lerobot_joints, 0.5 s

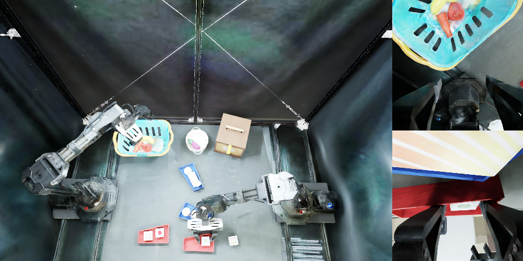R joints 6 28 11 42 57 69, -176 -53 24, -56 -4 -83, 4 -100 2, 45. L joints 47 -11 9 0 94 -3, 209 284 254, -2 2 -100, -66 -75 0, 62. Camera -222 7 1252, 43 -1 -90, 1 -100 2
{"right_j1.pos": 5.8, "right_j2.pos": 27.7, "right_j3.pos": 11.0, "right_j4.pos": 42.1, "right_j5.pos": 56.5, "right_j6.pos": 69.1, "right_grip.pos": 72, "left_j1.pos": 47.4, "left_j2.pos": -11.4, "left_j3.pos": 8.8, "left_j4.pos": 0.4, "left_j5.pos": 93.9, "left_j6.pos": -2.6, "left_grip.pos": 100}

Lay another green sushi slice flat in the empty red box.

{"right_j1.pos": 5.7, "right_j2.pos": 26.0, "right_j3.pos": 10.4, "right_j4.pos": 41.7, "right_j5.pos": 57.4, "right_j6.pos": 70.0, "right_grip.pos": 71, "left_j1.pos": 47.4, "left_j2.pos": -11.4, "left_j3.pos": 8.8, "left_j4.pos": 0.4, "left_j5.pos": 93.9, "left_j6.pos": -2.6, "left_grip.pos": 100}
